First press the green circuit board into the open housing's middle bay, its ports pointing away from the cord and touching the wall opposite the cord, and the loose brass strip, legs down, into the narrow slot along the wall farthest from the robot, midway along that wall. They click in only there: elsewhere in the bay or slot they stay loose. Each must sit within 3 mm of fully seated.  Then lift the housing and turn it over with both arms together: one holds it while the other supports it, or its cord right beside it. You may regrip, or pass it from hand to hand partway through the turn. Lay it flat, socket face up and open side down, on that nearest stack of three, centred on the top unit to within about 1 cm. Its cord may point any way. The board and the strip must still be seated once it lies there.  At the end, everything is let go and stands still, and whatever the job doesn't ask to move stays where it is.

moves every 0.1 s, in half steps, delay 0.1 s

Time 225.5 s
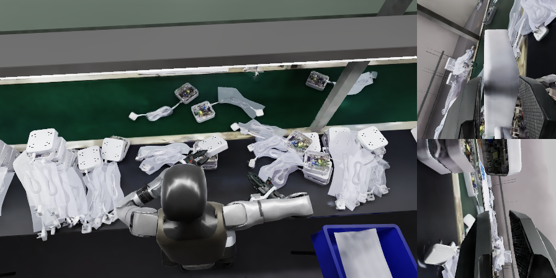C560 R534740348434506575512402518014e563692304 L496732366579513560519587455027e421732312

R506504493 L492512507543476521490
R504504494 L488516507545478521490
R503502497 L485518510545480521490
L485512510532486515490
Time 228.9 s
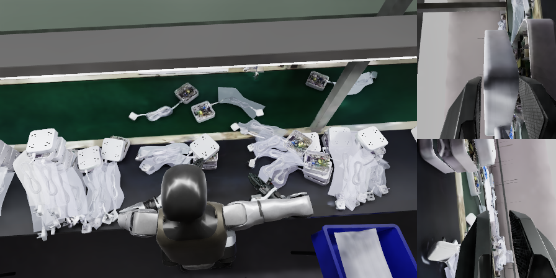C560 R535740347434508575511402519014e563691304 L490746366564500577498600502027e423736306

L502514495
L502514495
L502512495
L501512493
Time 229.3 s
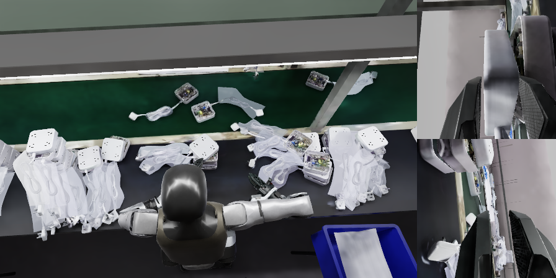C560 R535740347434508575511402519014e563691304 L490747366563500577498600502027e423737306

L503510492
L503510492
L502508495
L502508495
L502508495
L502506495
L502506495
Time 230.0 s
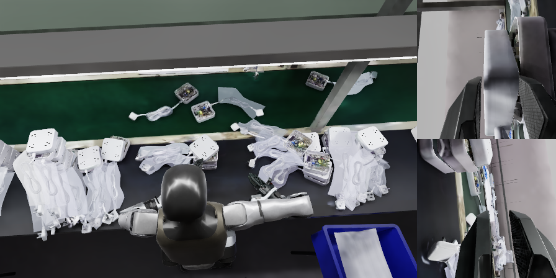C560 R535740347434508575511402519014e563691304 L490748366564500577498600502027e424737305

L501504497
hold
hold
hold
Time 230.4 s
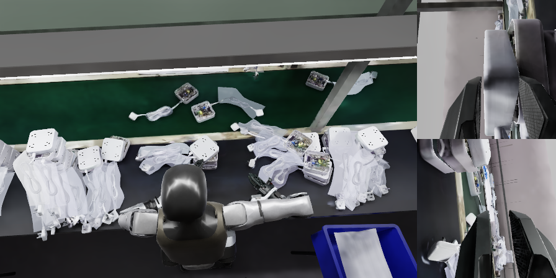C560 R535740347434508575511402519014e563691304 L490749365564501577498600501027e424737305

hold
L505500496
L509500494
L510498494
L507498495
L507498495
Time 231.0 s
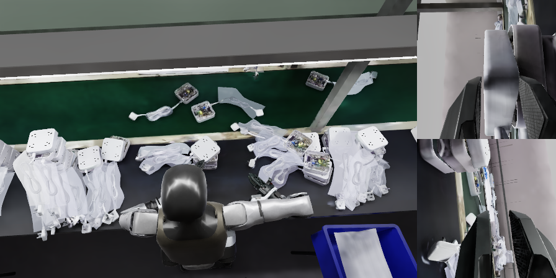C560 R535740347434508575511402519014e563691304 L491749365564501577498600500027e424737305

L507498495
L507500497
L504502499
hold
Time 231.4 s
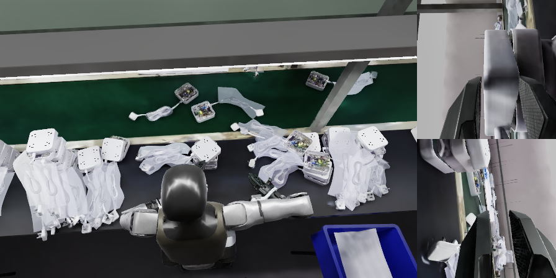C560 R535740347434508575511402519014e563691304 L492749364564501577498600500027e425738305

L500504500
hold
hold
hold
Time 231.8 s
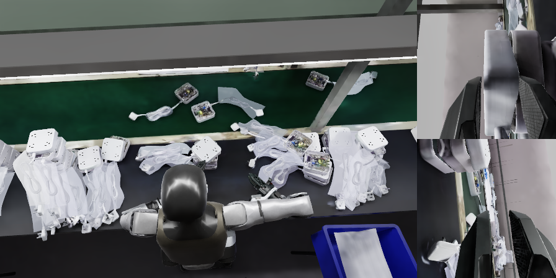C560 R535740347434508575511402519014e563691304 L492749364564500577499600501027e425738305

hold
L500502500500500500515
L500502500500500500515
L500502500500500500512
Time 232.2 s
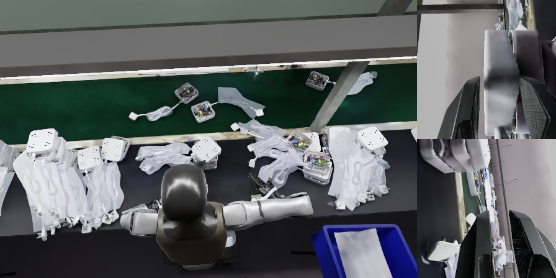C560 R535740347434508575511402519014e563691304 L492749364564500577498600501034e425738305

hold
hold
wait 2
L491500489
L482500477
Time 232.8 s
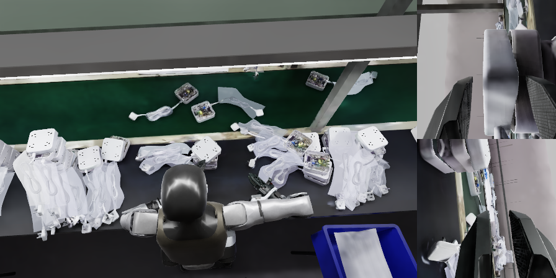C560 R535740347434508575511402519014e563691304 L492749364564500577498600501041e425738304

L476494467
L474490463
L470478463
L466466464
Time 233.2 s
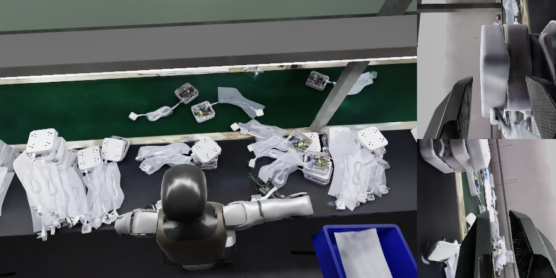C560 R535740347434508575511402519014e563691304 L487750358564501577498600500041e420736300

L464448474
L460436482
L475452491
L490474497
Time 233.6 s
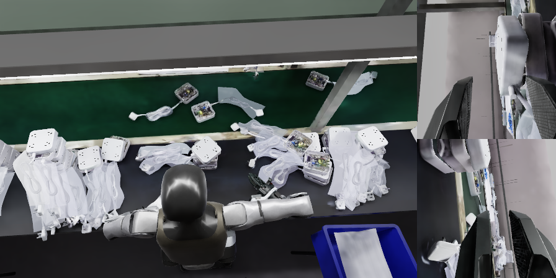C560 R535740347434508575511402519014e563691304 L480741353564500577498600502041e413730296

L498492501
hold
hold
hold
hold
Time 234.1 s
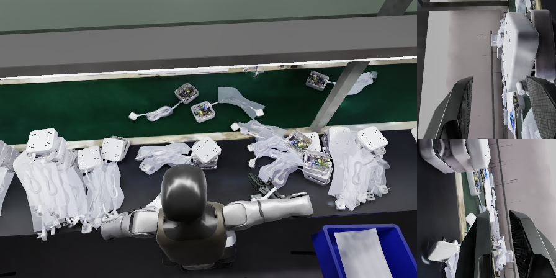C560 R535740347434508575511402519014e563691304 L480740354564500577499600501041e412729296

hold
hold
hold
hold
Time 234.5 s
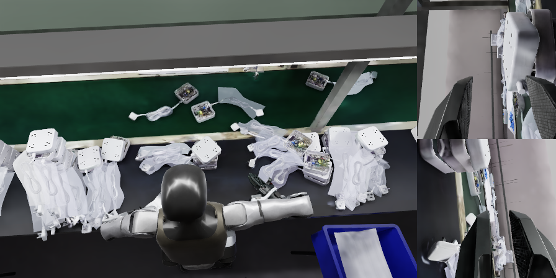C560 R535740347434508575511402519014e563691304 L480740354564500577499600501041e412729295

hold
hold
hold
hold
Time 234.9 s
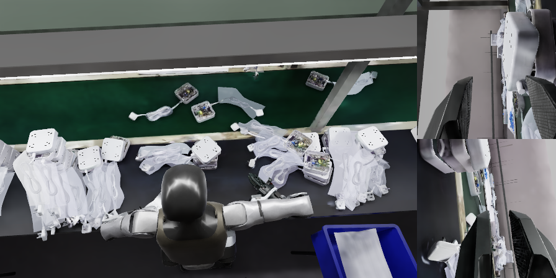C560 R535740347434508575511402519014e563691304 L480740354564500577499600501041e412729295

done
